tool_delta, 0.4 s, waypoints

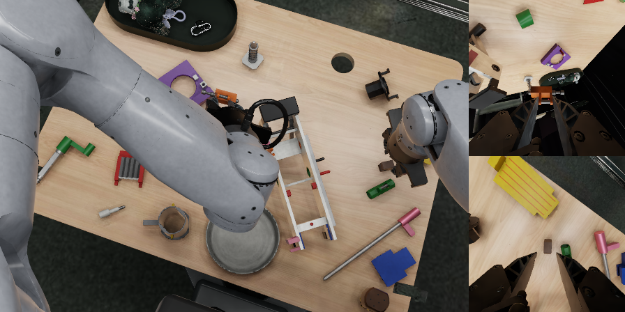R 300 890 258, 0 100 0, 23 0 -97, 32. L -19 764 332, -10 65 75, -94 -31 14, 23. Camera 937, 0 96 29, 100 0 0

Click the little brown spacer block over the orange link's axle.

R500500500500500500499 L494467479499533464477
